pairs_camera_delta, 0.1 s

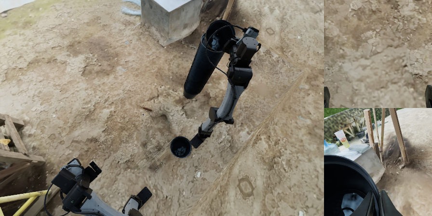R 348 -339 718, 14 -85 50, 93 28 22, 8. L -381 326 747, -32 6 94, 73 -62 29, 98. Camera 1114, 0 -40 -91

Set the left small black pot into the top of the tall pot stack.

R: position x=+0 y=+0 z=+1 rotation rx=-0.2 ry=+0.5 rz=-0.2 grip=-4 | L: position x=+0 y=+0 z=+0
